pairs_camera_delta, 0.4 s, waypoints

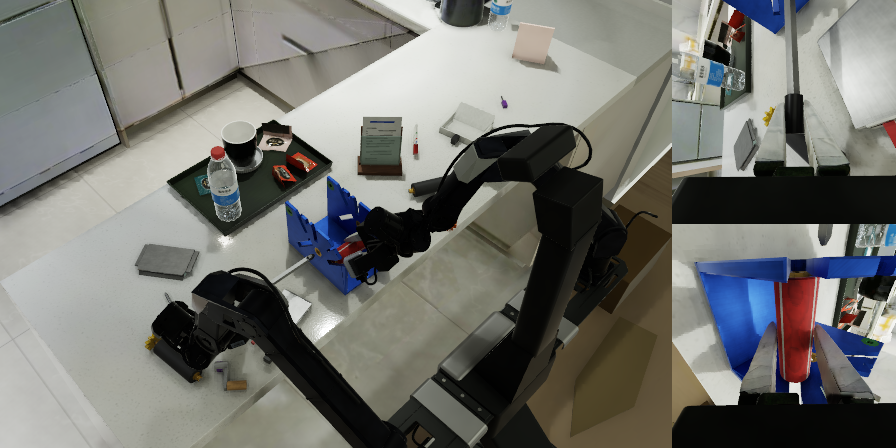R 36 52 1383, -61 11 78, -45 -86 -23, 36. L -193 163 1289, 28 -35 89, 46 87 19, 17. Camera 1148, 0 -66 -75

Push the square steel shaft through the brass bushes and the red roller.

R: position x=-13 y=-11 z=+12 rotation rx=-0.2 ry=+0.4 rz=+0.0 grip=-14 | L: position x=+1 y=-2 z=+0 rotation rx=+0.0 ry=+0.4 rz=-0.1 grip=-14
